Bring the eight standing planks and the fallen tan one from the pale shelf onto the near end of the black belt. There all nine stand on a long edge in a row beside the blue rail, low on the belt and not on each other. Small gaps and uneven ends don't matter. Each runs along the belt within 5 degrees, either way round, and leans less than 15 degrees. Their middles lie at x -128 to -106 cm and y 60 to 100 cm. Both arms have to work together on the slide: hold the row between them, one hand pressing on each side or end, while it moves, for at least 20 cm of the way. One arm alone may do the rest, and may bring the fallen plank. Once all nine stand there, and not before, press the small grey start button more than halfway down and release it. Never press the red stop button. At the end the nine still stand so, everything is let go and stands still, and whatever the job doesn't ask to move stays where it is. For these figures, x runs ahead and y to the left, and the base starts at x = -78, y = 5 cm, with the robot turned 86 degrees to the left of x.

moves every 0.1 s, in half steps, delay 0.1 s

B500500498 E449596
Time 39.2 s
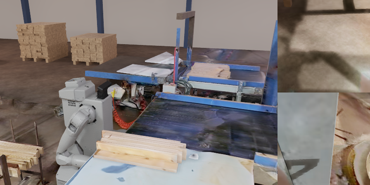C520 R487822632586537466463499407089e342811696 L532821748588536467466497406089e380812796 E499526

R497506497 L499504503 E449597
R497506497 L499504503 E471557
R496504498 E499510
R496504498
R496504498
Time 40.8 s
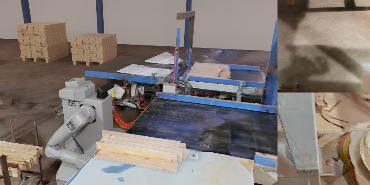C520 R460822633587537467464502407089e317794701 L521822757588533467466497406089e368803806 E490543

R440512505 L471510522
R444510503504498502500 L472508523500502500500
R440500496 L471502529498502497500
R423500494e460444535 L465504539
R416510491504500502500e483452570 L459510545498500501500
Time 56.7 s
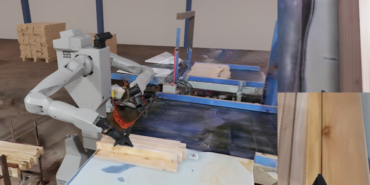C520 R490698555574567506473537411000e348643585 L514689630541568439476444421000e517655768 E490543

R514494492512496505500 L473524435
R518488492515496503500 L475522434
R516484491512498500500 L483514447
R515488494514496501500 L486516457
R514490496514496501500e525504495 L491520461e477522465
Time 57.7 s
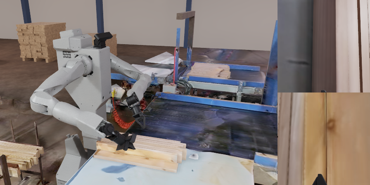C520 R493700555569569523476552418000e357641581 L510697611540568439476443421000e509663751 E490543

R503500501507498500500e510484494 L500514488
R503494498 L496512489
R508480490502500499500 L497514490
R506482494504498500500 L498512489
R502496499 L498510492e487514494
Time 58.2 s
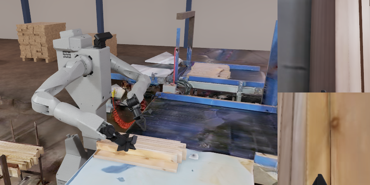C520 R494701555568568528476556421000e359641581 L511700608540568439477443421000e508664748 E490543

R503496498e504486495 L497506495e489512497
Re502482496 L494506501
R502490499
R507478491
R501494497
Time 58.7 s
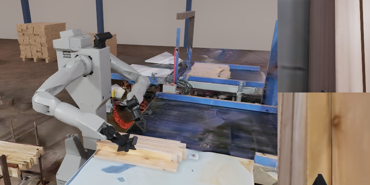C520 R495700555568567529477557421000e360641581 L510701607540568438476443422000e507666747 E490543

R496508505
R498504504
hold
R500496500
R502496499
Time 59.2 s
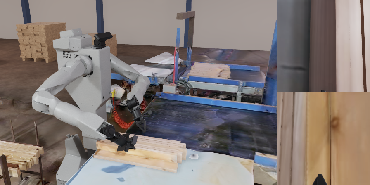C520 R494701555567568529476557421000e360640580 L510701607540568438476443421000e507666747 E490543

hold
hold
hold
hold
hold
hold
hold
L502496499
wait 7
R500522500 L499514498
R501546497 L500534496
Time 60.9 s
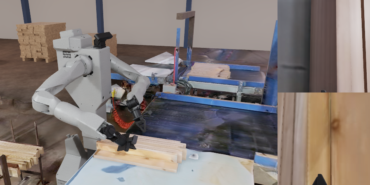C520 R494701555567568529477557421000e360641581 L510702607539568439476443421000e506666747 E490543

R500558500 L499540494
R500552504 L494540494
R506532510 L493524483
R508520514e506498499 L493516476e479516480
R510506522e504488495 L491506468e477514472
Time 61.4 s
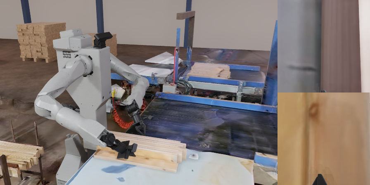C520 R494714556567568530476558422000e361647582 L510710605540569439476444421000e504669746 E490543

R512494525 L484504465
R500500500500500500500 L500500500
R500500500500500500500 L500500500 B500500500
R497502488 L506502503
L505502497
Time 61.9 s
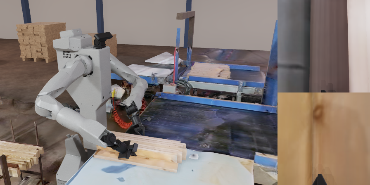C520 R494714556568568528475557421000e362647582 L510712602540569439477444421000e501671743 E490543

R500496504 L498498497
R501496502 L496496498
L497496499
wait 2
R502490508 L498488497
R505484516503498501500 L497480490
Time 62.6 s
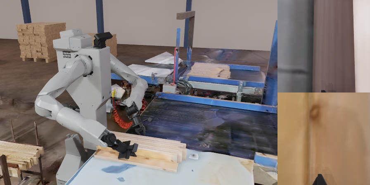C520 R495714557568568529476557422000e362647582 L509712602539569439476443421000e501671742 E490543

R506488522 L495482484
R507492519 L494484482
R508494521e500484496 L497488479
R508496525e500482496 L496490474
R509496534 L492490467
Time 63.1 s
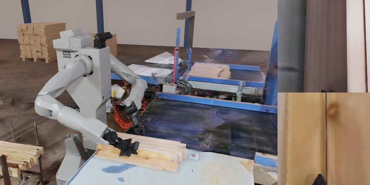C520 R496713561567568528475557422000e362646582 L508711600540570440477444420000e500670740 E490543

R514490543 L486488460
R515492549505496497500 L485486471496504500500
R517492557510494497500 L487484482494506501500
R522490568513494495500 L490484494492508502500
R528490579515494494500 L496486505492508502500
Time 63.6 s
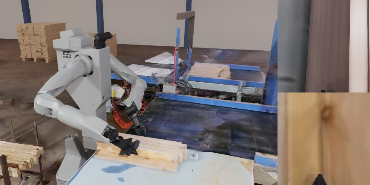C520 R496713560566572521471550419000e361644581 L511711598542571443479446418000e499669738 E490543

R530490587517492493500 L501486513494506501500
R532488588516492493500e512506500 L500488516496506500500
R530490589518492494500e512504500 L502488515496506500500e506508526
R527490589516490495500 L502486515496506500500e505508525
R529486588516490495500 L499486514494504501500
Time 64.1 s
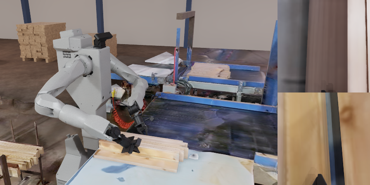C520 R500713565567572519470550419000e362645581 L513711604540571442477446419000e502670744 E490543

R527488589518492494500 L499486514494504501500
R527492589516492495500 L504484514494506501500
R527492589516492495500 L504484514496506500500
R527494589516490495500 L504484514494506501500
R525496590518490494500 L503484512494504501500
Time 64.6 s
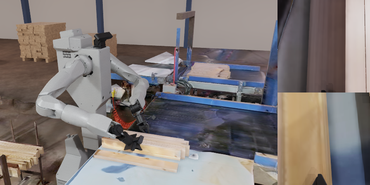C520 R504713573567571519470550419000e364648582 L517712611540571442477446419000e504672751 E490543

R525496590516492495500 L503484512494504501500
R524496588516492495500 L503484512493506500500
R524496591516492495500e515512502 L503484512493506500500
R523496589517492497500e515510502 L504484511493506500500
R522496587515490498500 L503484512494506501500
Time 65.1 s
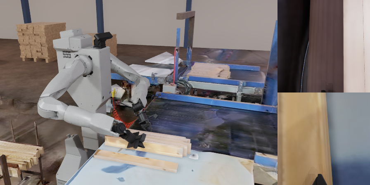C520 R507713579568570519469551420000e365650583 L520713617540571441477446419000e506672758 E490543

R522492587516490495500 L502482511494506501500
R523494589514490496500 L503482512494506501500
R523496589515490498500 L503482512494506501500
R523498589515490498500 L503484512494504501500
R520498588515492498500 L504482511493504500500
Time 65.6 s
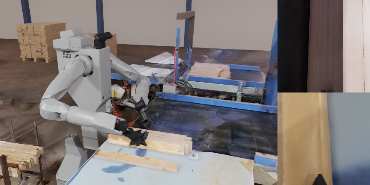C520 R511714585568571519469551420000e368653583 L524713624539571441476446419000e508671764 E490543

R520496588514492496500 L503482510493506500500
R522496587516492495500 L502482511493506500500e498504524
R522496587516490495500 L502482511494506501500e498506524
R522496587515490498500 L502484511494506501500
R520496588515492498500 L500486512494506501500
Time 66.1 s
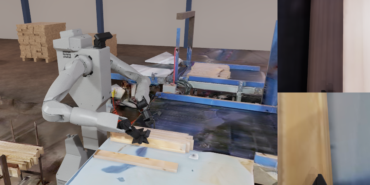C520 R515714592568571518468551420000e371657585 L528714631539571441475446419000e509672772 E490543

R521496590514492496500 L503484512494506501500
R521494590516490495500 L503484512494506501500
R521494590514490496500 L503484512494504501500
R519494591515490498500 L502486511494504501500
R519494591515490498500 L503486512494506501500
